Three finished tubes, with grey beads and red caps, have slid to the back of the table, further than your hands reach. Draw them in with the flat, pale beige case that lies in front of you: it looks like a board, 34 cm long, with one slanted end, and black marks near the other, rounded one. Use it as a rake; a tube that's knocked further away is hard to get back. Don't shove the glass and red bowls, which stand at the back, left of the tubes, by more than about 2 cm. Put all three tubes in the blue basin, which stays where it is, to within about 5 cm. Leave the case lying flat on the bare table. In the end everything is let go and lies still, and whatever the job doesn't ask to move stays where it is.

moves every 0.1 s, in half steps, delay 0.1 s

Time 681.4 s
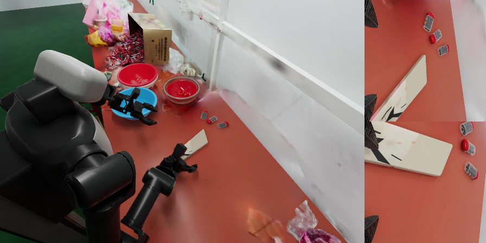C548 R511735390554562557570504429093e446676275 L465700438583556506507500400091e330647421

R428500519493502502500e488502511
R433498515495502502500e488502509
R445496510495502502500e491500507
R457496508e494500506
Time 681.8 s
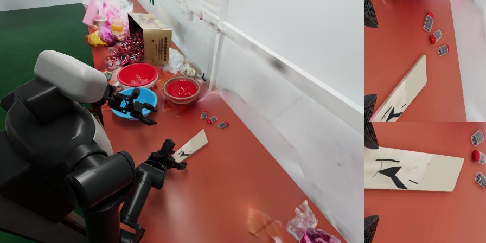C548 R498735393555566552568501427093e444676277 L465700438583556506507500400091e330647421

R469496508497500501500e494500504
R482498504e497500503
R490498505e499500502
R497498503
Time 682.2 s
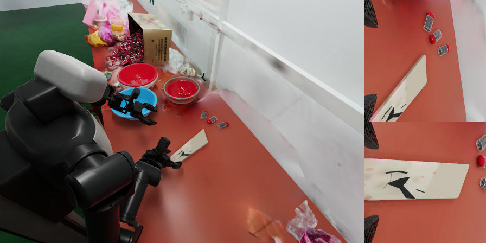C548 R493735393555567550568500426093e443677278 L465700438583556506507500400091e330647421

hold
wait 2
R496502501500500500493
R490506499500500500493
R492516499500500500494e528500493
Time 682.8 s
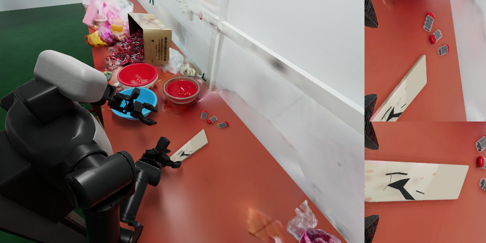C548 R492735394555567550568500426090e443677278 L465700438583556506507500400091e330647421

R494526498e539502492
R503526499
R498524499
R498518499e530500498
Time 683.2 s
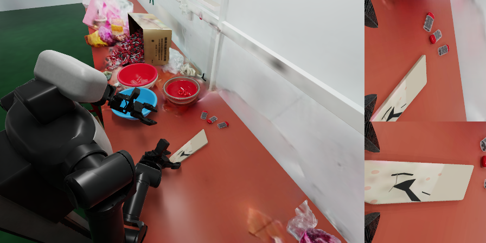C548 R491739394555567550567500426086e448677278 L465700438583556506507500400091e330647421

R500514500e539500499
R504506501499500497466
R500502500500500500466
R498500499500500500472
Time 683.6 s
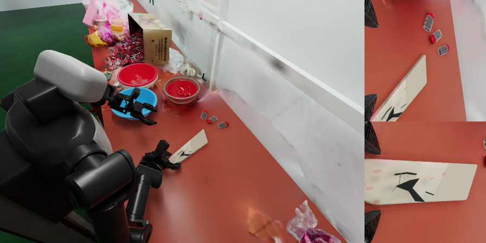C548 R491741394555567550567500426074e452677278 L465700438583556506507500400091e330647421

R500500500500500500486
R500500500500500500485
R500500500500500500485
R513488507500516500490
R526476511500532500490
R533466520502540501490e489510562
